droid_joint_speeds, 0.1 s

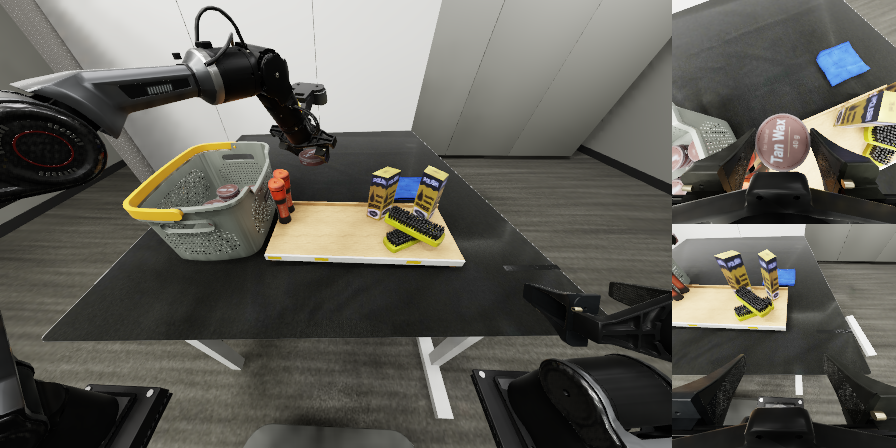R joints 4 -4 -28 -4 72 1, 90 -338 202, 78 -3 -63, -2 -100 1, 106. L joints -31 122 -119 8 55 -10, 477 17 224, 52 -26 -81, -46 -89 -2, 71. Camera -22 -24 439, 73 -2 -68, -4 -100 -1

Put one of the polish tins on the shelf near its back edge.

[0.00, 0.00, 0.00, 0.00, 0.00, 0.00, 0.01, -0.20, 0.30, 0.14, -0.35, -0.43, 0.60, 0.71]
